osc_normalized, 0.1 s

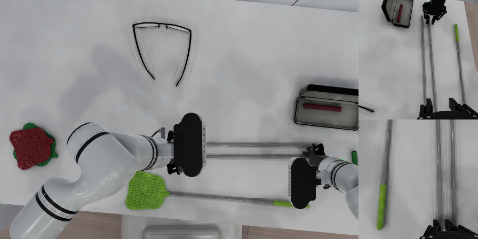R 315 -309 23, 0 0 -100, 100 0 0, 17. L 343 1 130, -14 -34 -93, -99 0 15, 39. Camera 454 -5 860, -5 2 -100, 1 -100 -2

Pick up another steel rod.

[-0.002, 0.002, -0.017, 0.000, 0.000, 0.000, 0.44, 0.000, 0.000, 0.000, 0.000, 0.000, 0.000, -0.30]
